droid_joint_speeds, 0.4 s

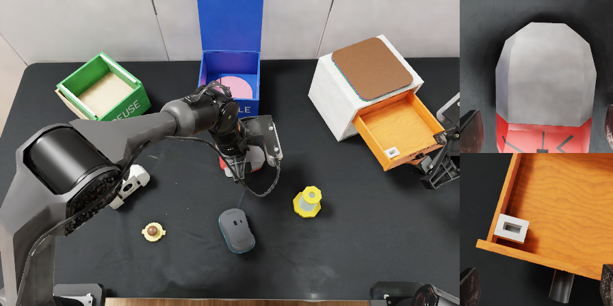R joints -28 75 -42 33 48 -88, 275 -346 152, 42 25 -87, 63 -77 9, 77. L joints -42 126 -85 -6 45 42, 330 -2 33, 8 -16 -98, -98 -19 -4, 78. Camera -1 -5 718, 44 3 -90, 0 -100 -3

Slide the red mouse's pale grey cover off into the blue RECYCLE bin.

[0.38, 0.10, -0.19, -0.10, 0.13, -0.11, 0.22, -0.05, -0.33, 0.22, 0.31, -0.12, -0.20, 0.22]
